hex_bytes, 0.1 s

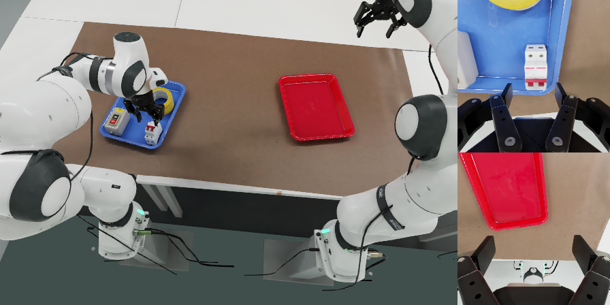R 464 611 722, 2 99 -10, 100 -3 -5, 88. L -284 875 569, -5 99 -15, 97 1 -24, 62. Camera 988, 2 89 45, 100 -2 0

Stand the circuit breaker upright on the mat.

8008008008008008000098008008008008008004A0
